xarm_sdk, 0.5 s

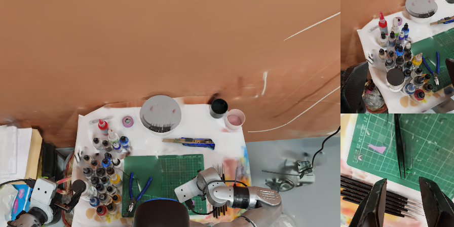R 177 -103 75, 0 13 -99, 91 40 6, 33. L 160 276 278, 73 -34 -59, -40 -92 3, 82. Camera 14 -6 1121, 39 -1 -92, -2 -100 0
right.set_servo_cartesian([176.7, -103.2, 75.2, 176.8, -6.8, 114.2])
right.set_gripper_position(339)
left.set_servo_cartesian([159.8, 275.7, 278.3, 176.9, -53.9, -21.0])
left.set_gripper_position(850)

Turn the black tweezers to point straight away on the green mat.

right.set_servo_cartesian([176.7, -93.9, 71.0, 178.5, -2.5, 118.4])
right.set_gripper_position(336)
